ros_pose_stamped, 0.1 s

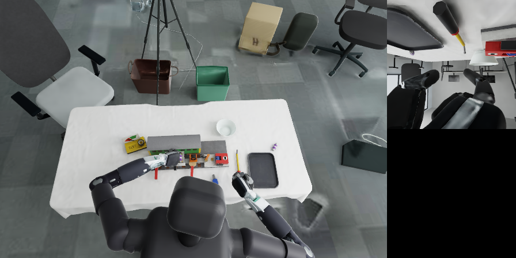R 314 -251 100, 86 -20 -47, 22 97 0, 37, tips 17 12 127, 21 78 147, 6 39 86, -11 34 83, -29 33 81. L 382 127 79, 55 14 -82, 12 -99 -9, 17, tips -35 14 128, -32 65 144, -11 34 85, 6 36 82, 22 39 80. Camera -10 -12 1197, 46 2 -89, 7 -100 2
right_pose: {position: {x: 0.3144, y: -0.2509, z: 0.1004}, orientation: {x: 0.096, y: 0.853, z: -0.058, w: 0.510}}
right_gripper: {position: 0.0374}
right_thumb: {thumb_x: 0.0170, thumb_y: 0.0119, thumb_z: 0.1273}
right_index: {index_x: 0.0211, index_y: 0.0783, index_z: 0.1474}
right_middle: {middle_x: 0.0058, middle_y: 0.0385, middle_z: 0.0864}
right_ring: {ring_x: -0.0113, ring_y: 0.0344, ring_z: 0.0828}
right_little: {little_x: -0.0285, little_y: 0.0326, little_z: 0.0807}
left_pose: {position: {x: 0.3825, y: 0.1273, z: 0.0786}, orientation: {x: -0.954, y: -0.046, z: -0.290, w: 0.062}}
left_gripper: {position: 0.0167}
left_thumb: {thumb_x: -0.0346, thumb_y: 0.0139, thumb_z: 0.1284}
left_index: {index_x: -0.0321, index_y: 0.0645, index_z: 0.1437}
left_middle: {middle_x: -0.0115, middle_y: 0.0343, middle_z: 0.0846}
left_ring: {ring_x: 0.0061, ring_y: 0.0362, ring_z: 0.0824}
left_little: {little_x: 0.0220, little_y: 0.0385, little_z: 0.0796}

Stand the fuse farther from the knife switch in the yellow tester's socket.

right_pose: {position: {x: 0.3145, y: -0.2508, z: 0.1002}, orientation: {x: 0.097, y: 0.853, z: -0.058, w: 0.510}}
right_gripper: {position: 0.0445}
right_thumb: {thumb_x: 0.0169, thumb_y: 0.0122, thumb_z: 0.1273}
right_index: {index_x: 0.0211, index_y: 0.0781, index_z: 0.1474}
left_pose: {position: {x: 0.3825, y: 0.1275, z: 0.0846}, orientation: {x: -0.954, y: -0.047, z: -0.289, w: 0.062}}
left_gripper: {position: 0.0000}
left_index: {index_x: -0.0321, index_y: 0.0648, index_z: 0.1438}
left_ring: {ring_x: 0.0061, ring_y: 0.0362, ring_z: 0.0823}
